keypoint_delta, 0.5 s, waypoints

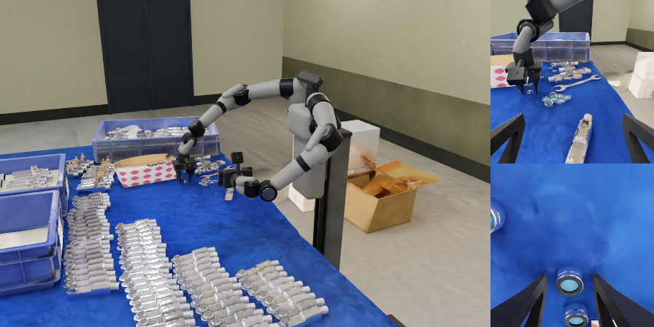R -278 772 1898, 0 100 0, -92 0 -40, 42. L -55 637 1656, -28 0 96, 96 0 28, 89. Camera 787, 0 34 94, 100 0 0

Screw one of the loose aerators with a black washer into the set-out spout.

R500502500475499489525499511 L500500500500500500500500500
